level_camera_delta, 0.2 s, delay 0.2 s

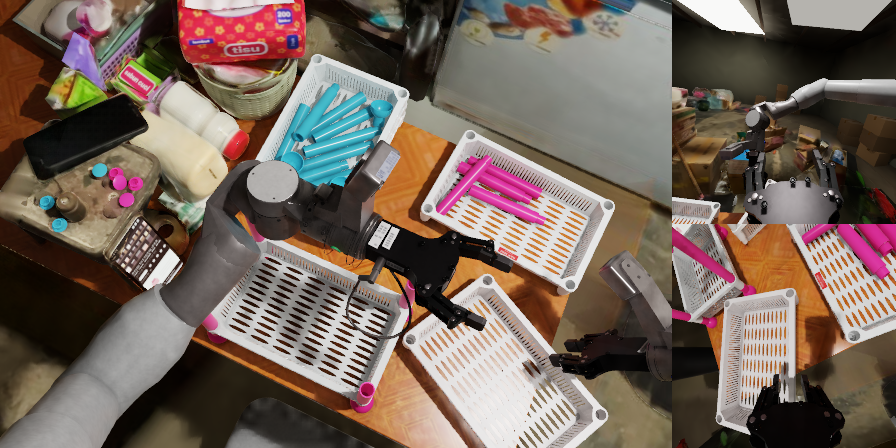R 335 941 138, -54 83 14, 73 38 56, 33. L 162 668 163, 87 -12 -47, -49 -21 -85, 70. Camera 1018, 0 94 34, 100 0 0

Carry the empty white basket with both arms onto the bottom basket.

R500500500500500500501 L557520416513527514500
